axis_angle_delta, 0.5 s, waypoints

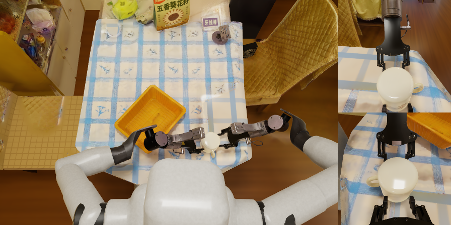R 309 -212 52, -9 76 -65, 99 13 1, 44. L 292 -111 50, 10 -76 -64, -99 -13 0, 45. Camera 33 38 1174, 34 -1 -94, -1 -100 1

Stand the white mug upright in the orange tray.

right position: -0.2 1.1 0.6; rotation: 0.35 0.45 0.82 0.2; gripper: 4.4
left position: 0.2 -1.0 0.6; gripper: 4.4
